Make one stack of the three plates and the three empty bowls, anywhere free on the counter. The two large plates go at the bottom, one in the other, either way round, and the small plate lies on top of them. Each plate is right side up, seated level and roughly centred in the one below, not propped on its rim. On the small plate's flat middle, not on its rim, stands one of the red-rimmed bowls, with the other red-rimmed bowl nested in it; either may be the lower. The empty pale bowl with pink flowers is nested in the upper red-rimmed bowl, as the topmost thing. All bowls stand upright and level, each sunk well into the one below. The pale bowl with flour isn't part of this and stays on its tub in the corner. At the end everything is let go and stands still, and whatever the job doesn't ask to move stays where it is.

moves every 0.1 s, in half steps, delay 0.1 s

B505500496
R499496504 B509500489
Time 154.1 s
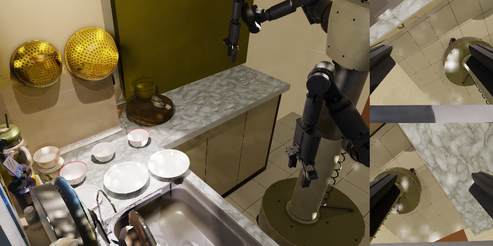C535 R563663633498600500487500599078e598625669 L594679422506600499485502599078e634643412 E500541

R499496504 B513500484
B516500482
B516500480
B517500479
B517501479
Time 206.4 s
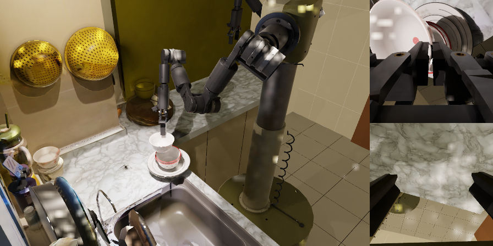C535 R576663704498600501551500586078e626625711 L477703517498590456502544590004e509653499 E551550

L520508499499490497496
L509504499
Le494498493
Le494498493
hold
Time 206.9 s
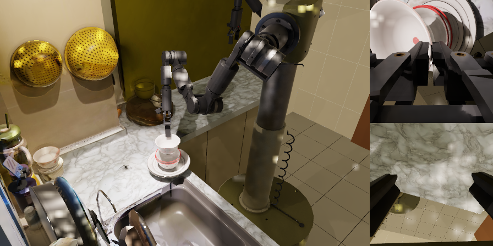C535 R576663704498600501551500586078e626625711 L481705517503590456496544590004e511655500 E551550

hold
hold
L500508500
L501518498502500501496
L501536498
L501552496501502498496
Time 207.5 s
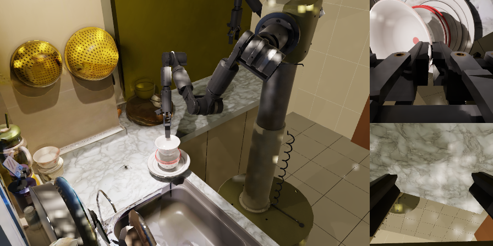C535 R576663704498600501551500586078e626625711 L481708517502590457496543590004e512655499 E551550

L501546498
L501536498
L500526500
L500518500
L500510500
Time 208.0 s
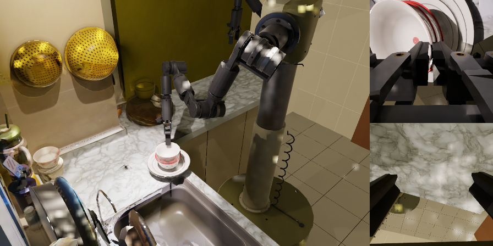C535 R576663704498600501551500586078e626625711 L481718517503590457497543590004e513658496 E551550

hold
hold
hold
L500500500502500501517
L500500500502500501517
L500500500500500500515
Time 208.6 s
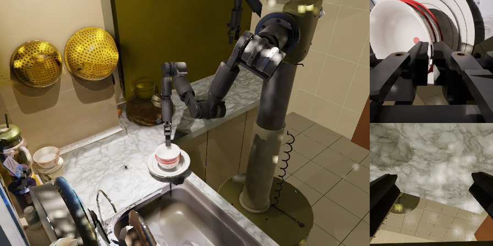C535 R576663704498600501551500586078e626625711 L481719516503591458497542590010e514658495 E551550

L500500500500500500505
hold
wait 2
L500492504
L499482508
L499466508
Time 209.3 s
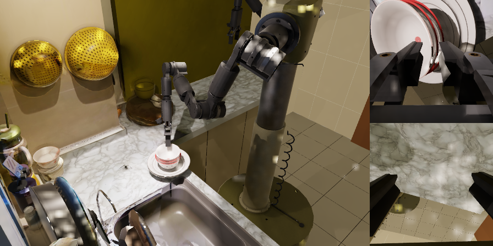C535 R576663704498600501551500586078e626625711 L481718516503590457497543590019e513657496 E551550

L498452510
L498450527
L499450542
L499456549
L498462551
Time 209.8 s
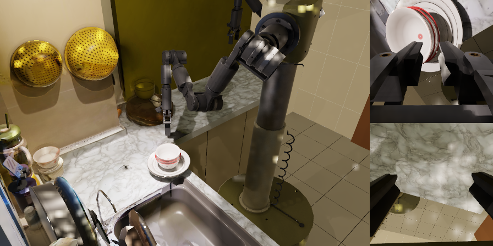C535 R576663704498600501551500586078e626625711 L480706523502591458497543590019e511653503 E551550

L499474538
L498484523e482478513
L498492510e485486501
hold
hold
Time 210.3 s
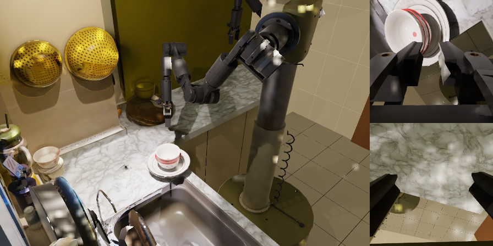C535 R576663704498600501551500586078e626625711 L480701530502591458497542590019e508648509 E551550

hold
hold
hold
hold
hold
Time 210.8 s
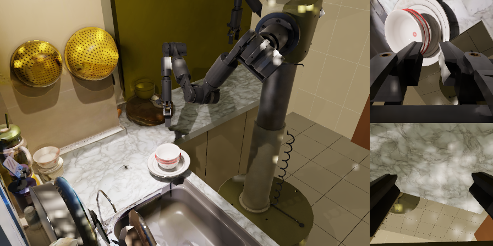C535 R576663704498600501551500586078e626625711 L480701530502591458497542590019e508648509 E551550

hold
hold
hold
hold
hold
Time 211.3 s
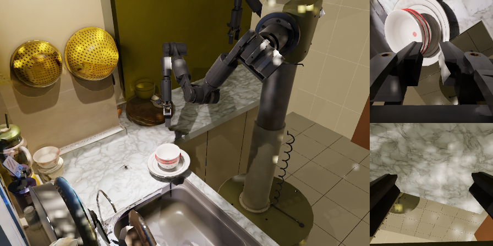C535 R576663704498600501551500586078e626625711 L480701530502591458497542590019e508648509 E551550

hold
hold
hold
hold
hold
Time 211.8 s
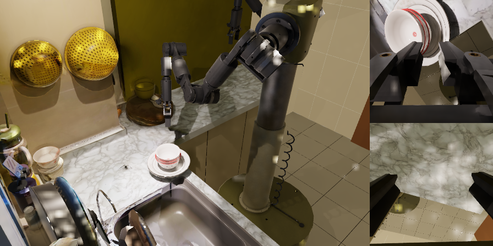C535 R576663704498600501551500586078e626625711 L480701530502591458497542590019e508648509 E551550

done
